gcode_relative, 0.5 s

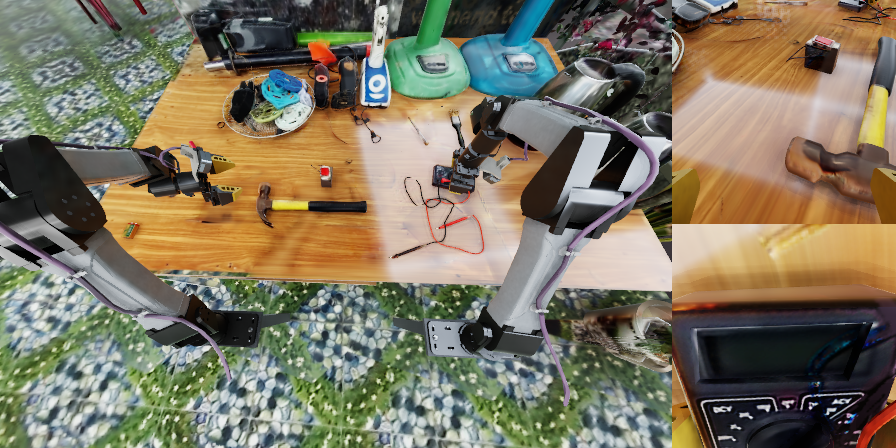R 455 -354 17, -2 0 -100, -97 25 2, 76. L 398 324 88, 40 -86 -32, -90 -43 1, 89. Camera 54 2 572, 39 4 -92, 4 -100 -2

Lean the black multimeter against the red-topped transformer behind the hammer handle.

T1 G91 G1 X0.9 Y77.7 Z47.3 A-11.8 B2.6 C25.5 S59.7
T2 G91 G1 X0.0 Y0.0 Z0.0 A0.0 B0.0 C0.0 S89.8
